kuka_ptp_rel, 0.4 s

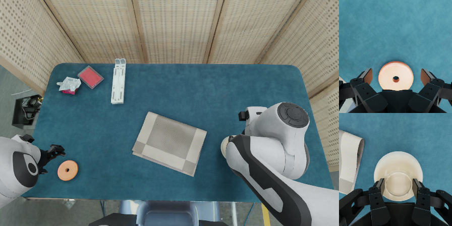R joints 11 -10 -15 -154 -3 144 -49, 408 -272 148, 0 1 -100, 6 -100 -1, 48. L joints 56 -2 -17 -161 -1 160 -59, 295 491 73, 2 2 -100, 80 -60 0, 85. Camera 235 -10 864, 37 3 -93, 7 -100 -1

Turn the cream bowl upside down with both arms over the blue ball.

R: GRIP(8.7)
L: PTP_REL {A1 0.25, A2 0.16, A3 -0.23, A4 0.15, A5 0.05, A6 -0.10, A7 -0.05}
